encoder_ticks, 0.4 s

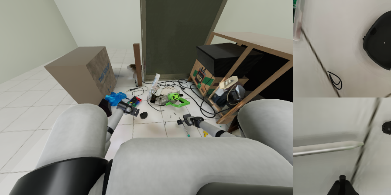R joints -2 40 -26 -78 -63 7 -39, 469 -342 15, 33 -15 -93, 93 23 30, 4. L joints 4 28 -14 -110 8 61 -16, 510 176 131, 44 -22 -87, -44 -90 0, 89. Torso joints 48. Base. Camera 63 58 771, 70 0 -71, 0 -100 0
2024,2505,1753,1164,1328,2132,1609,4,2093,2370,1889,799,2140,2737,1867,89,48,0,0,2048

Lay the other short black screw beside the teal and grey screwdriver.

2022,2499,1754,1170,1321,2131,1610,17,2093,2370,1889,799,2140,2737,1867,90,48,0,0,2048
